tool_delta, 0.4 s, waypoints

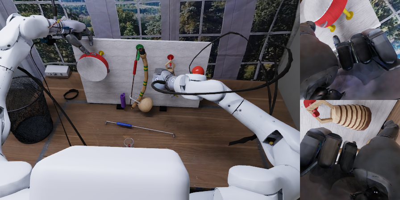R 79 695 773, 40 65 65, 79 11 -60, 80, tips -57 -123 227, -53 -218 227, -17 -149 123, 4 -150 118, 19 -160 112. L -263 543 848, 17 98 10, 5 -11 99, 45, tips -72 133 225, -72 188 225, -34 144 125, -13 145 122, 3 153 114. Camera 954, 0 71 71, 100 0 0

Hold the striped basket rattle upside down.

R525484508521549475502t500500500i500500500 L500500500500500500503t500500500i500499500
